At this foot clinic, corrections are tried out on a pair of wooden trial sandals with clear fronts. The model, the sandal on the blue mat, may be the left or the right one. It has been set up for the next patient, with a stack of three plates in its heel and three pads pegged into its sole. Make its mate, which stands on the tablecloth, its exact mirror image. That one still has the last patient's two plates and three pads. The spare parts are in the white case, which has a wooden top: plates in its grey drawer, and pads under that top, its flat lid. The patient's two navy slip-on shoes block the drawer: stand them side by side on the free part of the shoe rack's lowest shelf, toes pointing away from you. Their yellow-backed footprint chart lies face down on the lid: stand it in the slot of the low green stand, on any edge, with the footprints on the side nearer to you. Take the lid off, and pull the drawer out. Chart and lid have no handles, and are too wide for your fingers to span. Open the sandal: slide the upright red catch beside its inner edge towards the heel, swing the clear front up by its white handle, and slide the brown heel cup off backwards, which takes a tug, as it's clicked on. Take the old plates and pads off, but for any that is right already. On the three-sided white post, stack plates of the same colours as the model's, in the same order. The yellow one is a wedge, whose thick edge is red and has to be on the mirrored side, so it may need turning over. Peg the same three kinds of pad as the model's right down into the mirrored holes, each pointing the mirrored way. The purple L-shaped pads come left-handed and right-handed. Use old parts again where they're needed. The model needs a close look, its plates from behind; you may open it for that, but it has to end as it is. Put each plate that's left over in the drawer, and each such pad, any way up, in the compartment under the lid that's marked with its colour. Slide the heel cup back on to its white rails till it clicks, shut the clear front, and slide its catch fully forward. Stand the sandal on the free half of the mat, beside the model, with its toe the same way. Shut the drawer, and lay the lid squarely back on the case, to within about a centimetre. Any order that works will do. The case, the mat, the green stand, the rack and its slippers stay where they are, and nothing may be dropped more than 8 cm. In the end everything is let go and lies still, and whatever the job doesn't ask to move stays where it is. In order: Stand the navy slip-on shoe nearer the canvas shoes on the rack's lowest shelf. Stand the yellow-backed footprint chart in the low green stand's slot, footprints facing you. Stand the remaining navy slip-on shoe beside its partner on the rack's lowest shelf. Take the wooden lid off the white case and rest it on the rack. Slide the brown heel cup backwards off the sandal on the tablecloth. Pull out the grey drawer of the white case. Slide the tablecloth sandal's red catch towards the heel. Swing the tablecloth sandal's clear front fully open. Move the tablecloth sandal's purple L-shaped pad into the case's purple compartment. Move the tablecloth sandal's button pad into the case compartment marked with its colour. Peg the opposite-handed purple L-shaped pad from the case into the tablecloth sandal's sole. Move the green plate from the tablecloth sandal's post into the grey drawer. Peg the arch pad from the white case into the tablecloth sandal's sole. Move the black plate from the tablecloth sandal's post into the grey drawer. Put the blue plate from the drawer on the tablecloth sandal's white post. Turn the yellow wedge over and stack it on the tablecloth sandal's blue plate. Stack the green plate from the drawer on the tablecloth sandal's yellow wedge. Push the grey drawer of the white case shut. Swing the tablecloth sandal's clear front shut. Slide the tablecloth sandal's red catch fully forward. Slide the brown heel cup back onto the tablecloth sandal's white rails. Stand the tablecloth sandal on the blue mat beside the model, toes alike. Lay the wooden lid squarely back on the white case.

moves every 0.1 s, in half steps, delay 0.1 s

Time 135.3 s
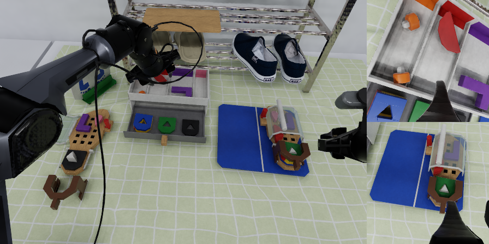C551 R577596320497577564600501504031 L483609383519586546587463532042

L471544560494466472500
L486536533495482484500
L497512518497492490500
L503490510502496492500
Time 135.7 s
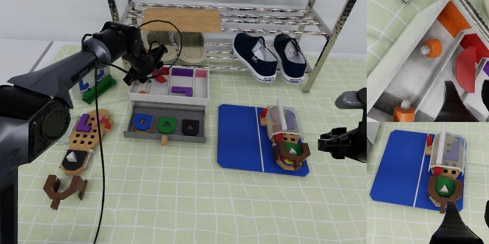C551 R577596320497577564600501504031 L478617391521585548574455549032

L504482508504498494500
L504484506504498494500
L502484506504498496500
L502486504
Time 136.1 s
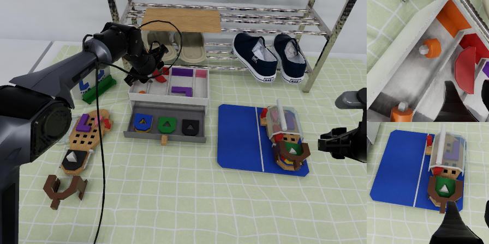C551 R577596320497577564600501504031 L479617392522585548573453549032

L500488504
L500492502
L500494502
L500496500
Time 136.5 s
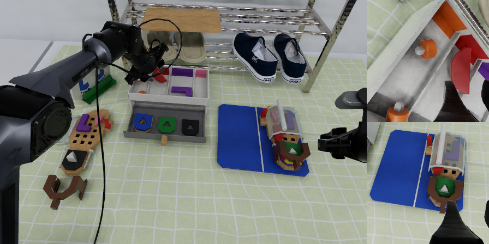C551 R577596320497577564600501504031 L479616392522584549573452549032

L500496500
hold
hold
hold
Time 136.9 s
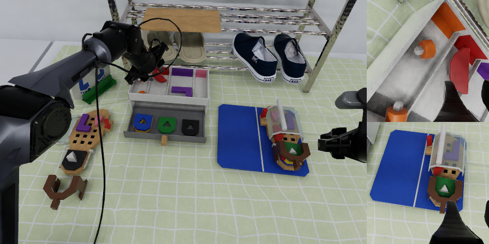C551 R577596320497577564600501504031 L479615392522584549573452549032

hold
L505514510
L509526522500504498500
L511534523
L509544520
L505540514
